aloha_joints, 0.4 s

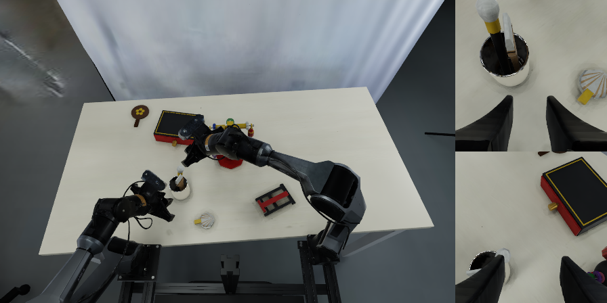R joints 56 100 -84 -5 36 10, 288 96 246, 44 51 -74, 75 -67 -2, 45. L joints -15 42 -21 -21 44 35, 158 196 151, 45 -37 -81, -65 -76 -2, 26. Camera -161 4 934, 53 -2 -85, -5 -100 -1
[-0.269, 0.738, -0.367, -0.360, 0.760, 0.609, 0.26, 0.983, 1.748, -1.472, -0.088, 0.631, 0.182, 0.45]

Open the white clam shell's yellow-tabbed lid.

[-0.498, 0.915, -0.396, -0.275, 0.724, 0.639, 0.29, 0.983, 1.748, -1.472, -0.088, 0.631, 0.182, 0.44]
